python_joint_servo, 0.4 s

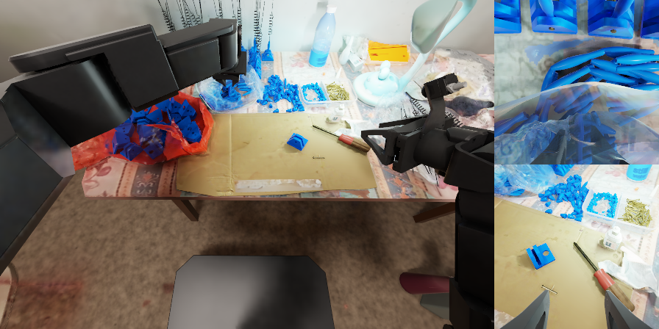R joints 2 24 -9 -131 -39 10 71, 471 -228 140, 76 35 -54, 42 -91 -1, 44. L joints 69 -10 -80 58 73 47 -65, 730 79 46, 30 2 -95, 0 -100 -2, 19. Torso joints 126. Base. Camera 220 26 445, 50 -1 -87, 1 -100 1
right.servo_j([0.041, 0.420, -0.153, -2.279, -0.687, 0.174, 1.245])
right.gripper.move(0.044)
left.servo_j([1.200, -0.179, -1.388, 1.014, 1.279, 0.820, -1.140])
left.gripper.move(0.019)
torso.move(0.126)
base.move(0.000, 0.000, 0.000)

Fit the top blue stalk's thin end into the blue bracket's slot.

left.servo_j([1.190, -0.165, -1.385, 0.970, 1.281, 0.796, -1.123])
left.gripper.move(0.020)
